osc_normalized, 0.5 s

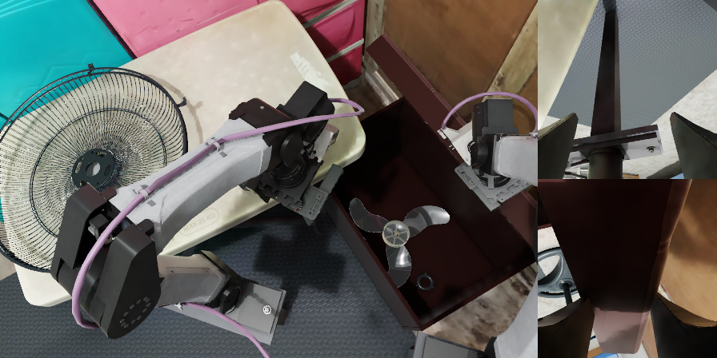R 346 -241 659, 26 -31 -92, 66 -63 40, 48. L 181 146 788, 4 -6 -100, -25 -97 5, 87. Camera -1 2 1473, 30 26 -92, 30 -94 -17

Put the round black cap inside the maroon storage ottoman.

[0.000, 0.000, 0.000, 0.000, 0.000, 0.000, 0.02, 0.079, 0.329, 0.153, 0.041, -0.063, 0.362, -1.00]
